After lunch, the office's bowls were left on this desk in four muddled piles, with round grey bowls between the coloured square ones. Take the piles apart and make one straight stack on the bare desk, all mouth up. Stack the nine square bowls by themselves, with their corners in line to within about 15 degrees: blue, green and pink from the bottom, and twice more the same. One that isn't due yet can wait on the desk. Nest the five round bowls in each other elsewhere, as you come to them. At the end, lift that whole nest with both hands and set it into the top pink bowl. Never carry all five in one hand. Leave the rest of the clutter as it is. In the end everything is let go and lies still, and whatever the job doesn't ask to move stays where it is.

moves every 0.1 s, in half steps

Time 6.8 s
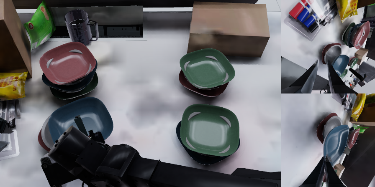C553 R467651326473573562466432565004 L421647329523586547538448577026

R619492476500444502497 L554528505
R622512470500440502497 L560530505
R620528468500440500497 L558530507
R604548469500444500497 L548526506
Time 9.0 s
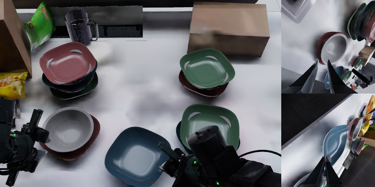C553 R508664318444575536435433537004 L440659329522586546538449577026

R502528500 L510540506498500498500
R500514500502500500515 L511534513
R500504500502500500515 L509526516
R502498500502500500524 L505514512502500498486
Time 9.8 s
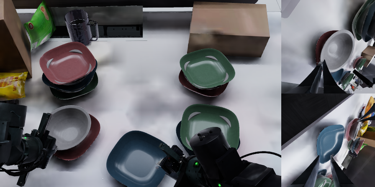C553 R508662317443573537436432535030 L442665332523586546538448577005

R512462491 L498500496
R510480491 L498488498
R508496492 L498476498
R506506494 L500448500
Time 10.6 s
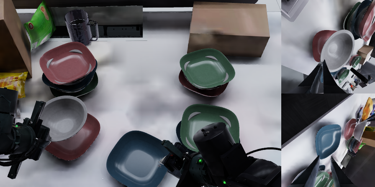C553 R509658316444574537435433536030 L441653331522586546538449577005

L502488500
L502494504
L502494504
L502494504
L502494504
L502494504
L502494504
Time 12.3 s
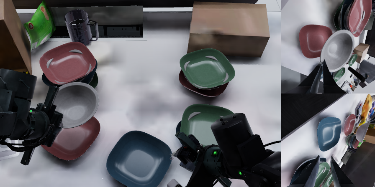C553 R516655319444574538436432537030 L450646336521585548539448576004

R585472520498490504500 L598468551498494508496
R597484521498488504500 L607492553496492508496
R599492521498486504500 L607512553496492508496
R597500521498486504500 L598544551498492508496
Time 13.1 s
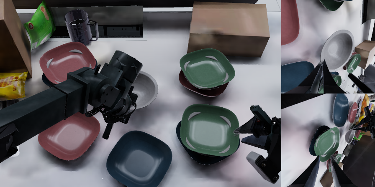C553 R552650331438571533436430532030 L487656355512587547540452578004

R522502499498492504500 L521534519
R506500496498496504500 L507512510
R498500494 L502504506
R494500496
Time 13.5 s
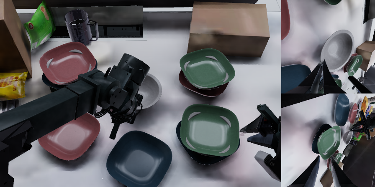C553 R555650331437571532436430530030 L490660357511587548539452579004

R494500496 L498502502
R494500496 L498504502
R494502496 L498504500
R496502496
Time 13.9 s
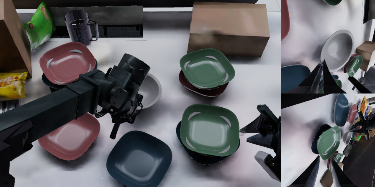C553 R555650331436571531436429530030 L490660357511587548539452579004

hold
hold
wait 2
R504518500 L498512498
R508534500 L496524498502500500496
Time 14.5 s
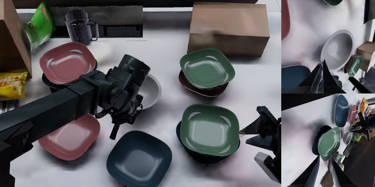C553 R555652330435570530437429532030 L489661357510587548539452579004

R504546506500498498500 L498530498
R495546514 L500528502
R487536517 L502514504502500500514
R481528517 L502504502502500500514
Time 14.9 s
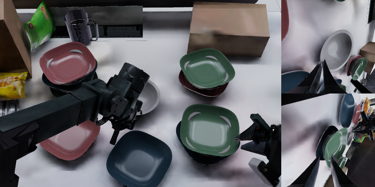C553 R554660331435570529437429531030 L489666357510587549539452578010

R489514513502502498482 L502496500502500500519
R498508508500504498482 L502494498502500500510
R504504506500504496478 L500476494500500500506
R504504504500502496487 L498460494
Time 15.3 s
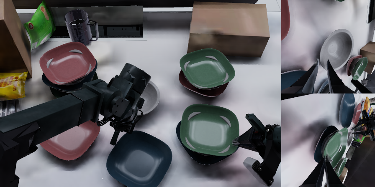C553 R552661332435570529438428531003 L489665356509587548539452578024

R504502504 L498446494
R506502502 L498442494
R506492502 L498464494
R506484502 L498482496
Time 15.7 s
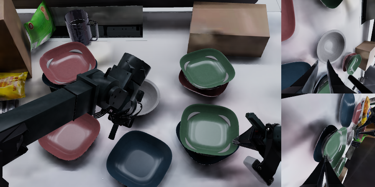C553 R553660333436571529437429531002 L489657356509587549539452578024

R504462500 L498494496
R498442500 L498494498
R496442500504500504499 L498494498
R496458498 L500494498
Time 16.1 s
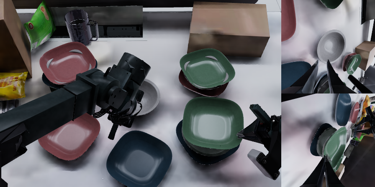C553 R553653333437572530435430531001 L489657355509587549539452578024

R496478498
R496486500
R494490500
R494490502
R496490502
R496490502
R496490502
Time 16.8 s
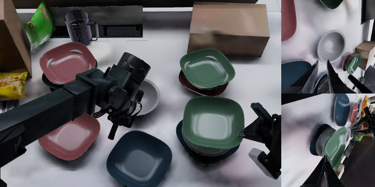C553 R553651333437572530436430532001 L489656355509587549539452578024

R496492500
R498496500
hold
hold
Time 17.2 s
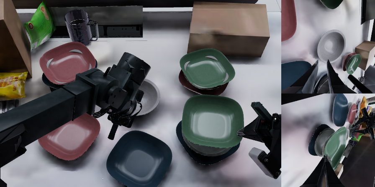C553 R553650333436570530437429531001 L489656355509587549539452578024

hold
R490500496 L490490505502504498500
R480500493500502502499 L480480509502506496500
R457500484500508502499 L453458522504516494500
R439502479502514504499 L428444534504524492500
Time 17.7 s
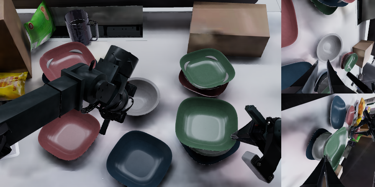C553 R547650330435569531439428532001 L483651357515586550541449575024

R417502472502520504499 L404440545507532488500
R407502473502526504499 L391444549507540486500
R399498473504530506499 L383464550509546486500
R399498475504532508499 L381480552509548486500
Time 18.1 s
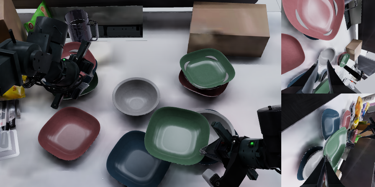C553 R527651321436567537444426537001 L461641368532581549550442564024

R399504477504534508499 L383494552511550485505
R401508479506534508499 L385504550509552484505
R417510484506532508499 L394510543509550484500
R430510491506528508499 L404508537509546484500
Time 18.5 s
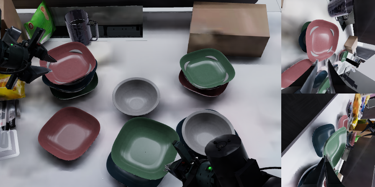C553 R509654314439565545452424544001 L436640379550575543559434546027

R454506500506522506499 L437506523505534488500
R472502505506518506499 L466506508502526490500
R490498509508514504499 L496504498500516492500
R497496512506510502499 L504504498500510494500
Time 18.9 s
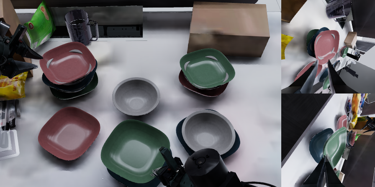C553 R503656312441564550456423547001 L429640381558572538562431538028

R501494512506506502499 L504504498500504496500
R501494512506506500499 L504504500
R501492512506506500499 L504504500
R501494512506506500499
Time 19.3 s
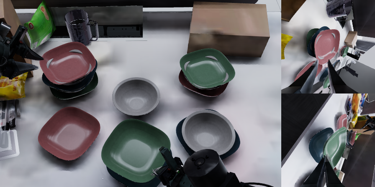C553 R503656313442564551457423547001 L429641381559572537561431538028

R500494510
R500494506
hold
hold
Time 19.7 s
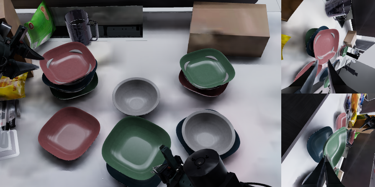C553 R503655314443563553458422546001 L430641381560571537561430537028

hold
R500510500500498502499
R502522500
R504542500500494500499
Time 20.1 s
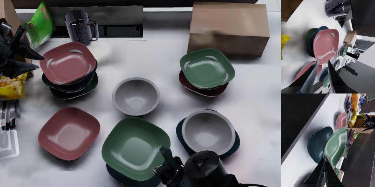C553 R503658314442562553458422546001 L430641381560571537561430536028

R504552500502492500499
R502544500502494500499
R498530500
R498512500502496502527
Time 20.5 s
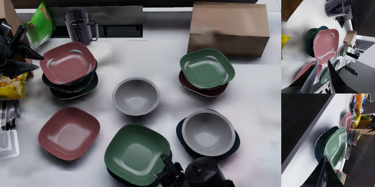C553 R504665314441562552457421544005 L430641381560571537561430536028

R502504496500496500527
R504498492500498500531
R509498488498498500515
R515498485498498498508
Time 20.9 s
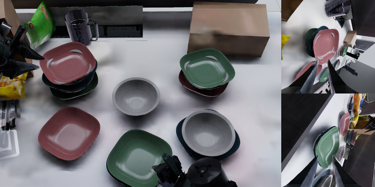C553 R504663314440560553458420543039 L430641381560571537561430536028

R517498483
R513504485
R508510490
R506512492
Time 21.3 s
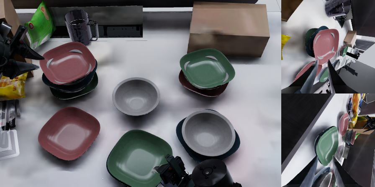C553 R506662313440560553458420543040 L430641381560571537561430536028

R504512492
R504510492
R506510494
R504508494
R500506496
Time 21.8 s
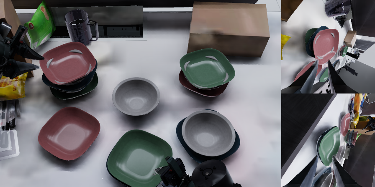C553 R506663312440561552457421544040 L430641381560571537561430536028

hold
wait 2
L492516498
L486532497
L486542499
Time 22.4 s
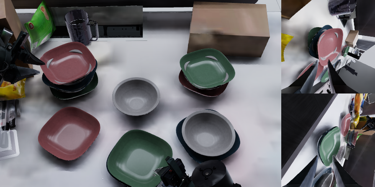C553 R506663312440561552457421544040 L429646380560571535561430538028

L494540508
L507530512
L515520517
L513512513502500498484
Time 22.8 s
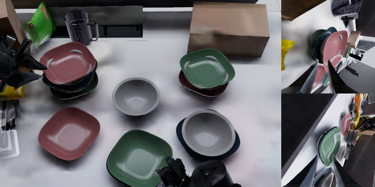C553 R506663312440562552457421544040 L429652382560571537561429536025

L510508506500500498484
L502500502500498500478
L500496500500498500486
L500496500500498500496
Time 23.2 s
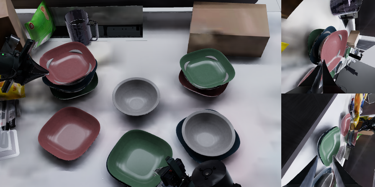C553 R506663312440561552457421544040 L431652383562570537560428536003

L496498500
L496488500
L496480498
L496458500
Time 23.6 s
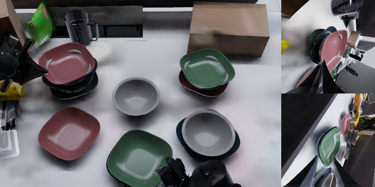C553 R506663312440561552457421544040 L430652382560571536561430537003

L500436502
L504440502
L504462498
L504486496
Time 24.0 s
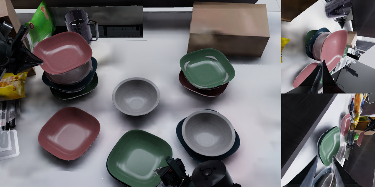C553 R506663312440561552457421544040 L430642383559571537561430537003

L504494498
L504496502
L504496502
L504496502
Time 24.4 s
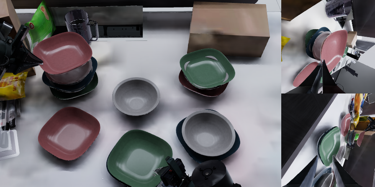C553 R506663312440561552457421544040 L430641382559572537561430537003

L504498502
L504496502
L504496502
L504498502
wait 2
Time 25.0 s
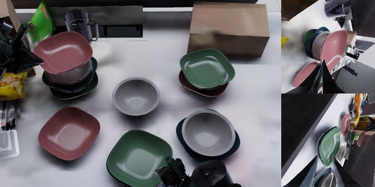C553 R506663312440561552457421544040 L430641383560571537561429537003

hold
hold
R502492500 L508500490
R504486498 L517500481500496500498
R508472496 L534494454502490500498
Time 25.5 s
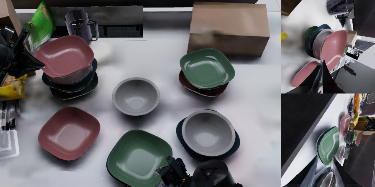C553 R506661311440561552457421543040 L432643379561571536559429539003

R512462495 L555486435506486500498
R528464501494502494500 L572484418508480500498
R542476508493502490500 L577488412508476500498
R561492519489502485496 L579490410506474500498
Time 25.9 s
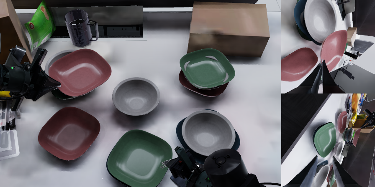C553 R512655313442563552456423546039 L447642361557570544554428544003

R573500524485500483500 L577490410506474500498
R583504528483500481494 L577494410506472498498
R587506528483498481500 L575496408504472498498
R587506528483498481495 L575504410504470498498
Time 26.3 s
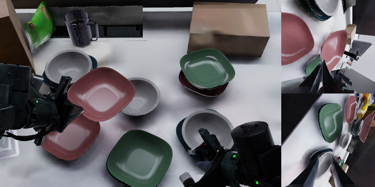C553 R528654321451573547450432553033 L464641341552568552548427549003

R587506528483496481500 L573514410504470498498
R583506526483496481495 L571528411504470498498
R579506524483496483500 L568534415506470498498
R563506515485498485500 L558538427506470498498
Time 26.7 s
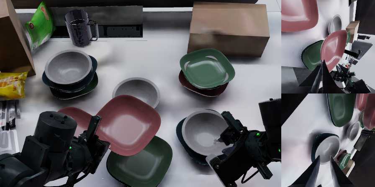C553 R543655328459582541444442559028 L480648321546568558541426553003

R552504511489498487500 L549536438506472496498
R534504504490496492500 L528524463506476498498
R524504501492498496500 L515516483506480498498
R508502496 L500506500506486500498
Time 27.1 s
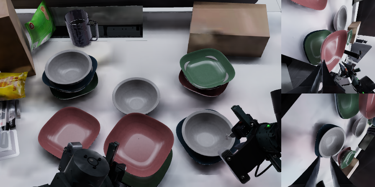C553 R550655330463585538441448561027 L487653313542566562535425556003

R500500494 L492502506506490502498
R498500494 L490498507504492502498
R498500494 L492500508504494502498
R498500494 L492500508504494502498
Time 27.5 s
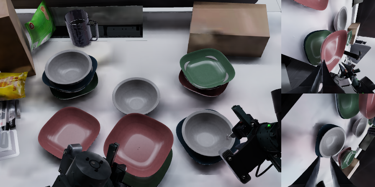C553 R550655330463585537441448561027 L486653313541566564534425556003

R498500496 L492498508504494502498
L492500506
L496500502
hold
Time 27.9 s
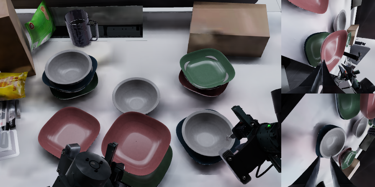C553 R550655329463586536441448562027 L485653313539565565533424556003

hold
hold
R502516498 L504512498
R502530494502500498500 L508522496
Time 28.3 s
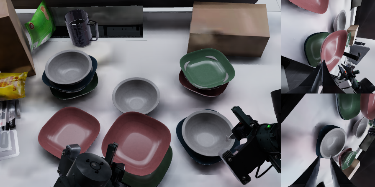C553 R550656329463586536441448562027 L486653313539565566533424556003

R500542498 L512542493498500498498
R496544508 L514550491
R493538516 L512544495
R491530518 L508530500
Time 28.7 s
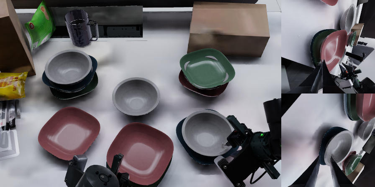C553 R549664329463586536440449561027 L488662312539566564533425557003

R497516514502502498485 L502512502500500498526
R500508508502502498485 L500502498500500498526
R502504504502502498479 L496496494500500498532
R504500504502502498486 L495496490500500500517
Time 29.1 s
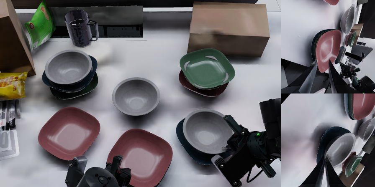C553 R548666331462585536440448561004 L488663311540565565532424556034

R504502502 L493494486500500500509
R504502500 L491496484
R504490500 L489484485
R504478500 L489472485
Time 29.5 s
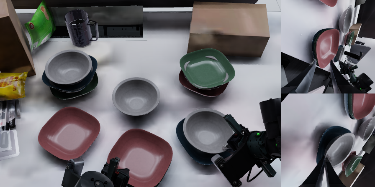C553 R548665331464586536440448561004 L487659309540564566531423556039

R502450500 L491464488
R500428500 L493464488
R500436498 L492482492
R500456494 L494498494
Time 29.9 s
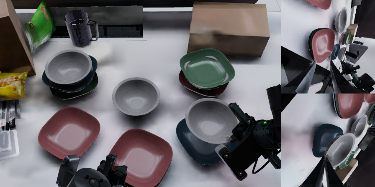C553 R548654331464585537440448561004 L486653308540564566531423556039

R500482494 L496506496
R498490498 L496504498
R498494500 L498502498
R498494502
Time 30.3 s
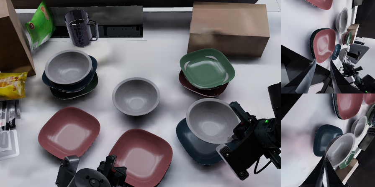C553 R548653331464586536440449562004 L486654308540564565532424556039

R498494502
R498494502
hold
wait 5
R494498504 L491500512498500502500
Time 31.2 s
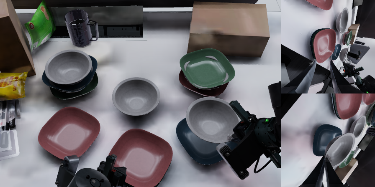C553 R548652331464586537440449561004 L485654308539565565532424557039

R488496507 L483498525
R471492519 L459494556494500506500
R459492526 L444492577490500507500
R440488539500504498497 L429490597488502509496
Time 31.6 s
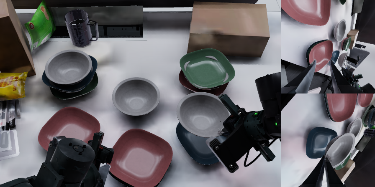C553 R541650334463586536440448561004 L477651320536568564531427561039

R429488549502506498497 L423494602485504511500
R419490554502506498497 L418492608485504511494
R417494558504506496497 L420492608486504509500
R417498560504506496497 L423492606484504509495
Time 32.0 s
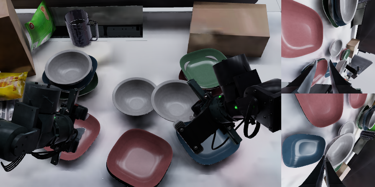C553 R525648344465586537439449561004 L461648343530575558533434568034

R417502560504506498497 L421494606484504509500
R419502560504506498497 L421494604484504509495
R419502556504506496497 L419494604484502509500
R434502547502506496497 L425494594484502509495
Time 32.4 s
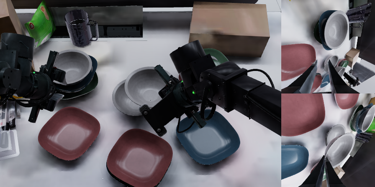C553 R509648355466585540440448561004 L445646366524582552536442574029

R448504537 L432496585486502507500
R469506524 L455500554488504505500
R483506517 L472504531490504503500
R494504508 L492504510492504500500
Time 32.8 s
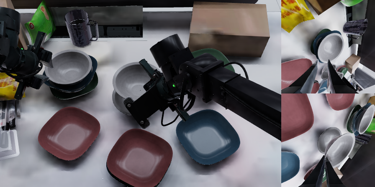C553 R502649359467586540440448562004 L436645377521585548537448577027

R500502504 L498504500
L502504496
R502502502 L502504498
R502502504
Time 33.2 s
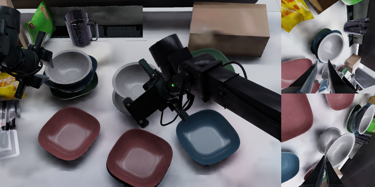C553 R502649359468586540441449562004 L436645377522586546538449577027

R504502504
hold
hold
hold
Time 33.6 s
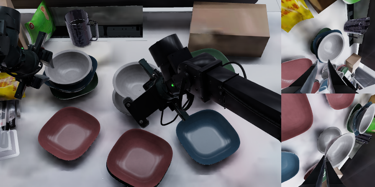C553 R502649359468586541440449562004 L436645377522586546538449577027

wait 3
R496514502 L498516496
R494528502502500500497 L496530492
R490552503 L498540498
R486566503 L503534510506500498500
